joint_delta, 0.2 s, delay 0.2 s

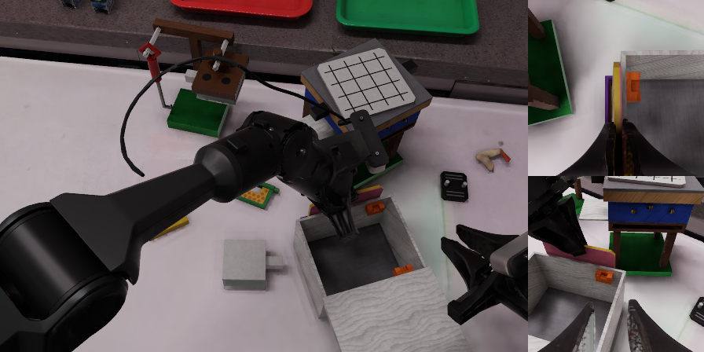R joints -11 68 -21 -83 -45 55, 282 -187 175, 70 58 -42, 64 -77 0, 22. L joints -40 116 -89 -22 39 42, 361 -62 115, 23 -46 -86, -92 -39 -4, 5. Camera 2 15 752, 51 6 -86, 11 -99 0

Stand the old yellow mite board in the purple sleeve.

R500500500500500500518 L501497511490493509522
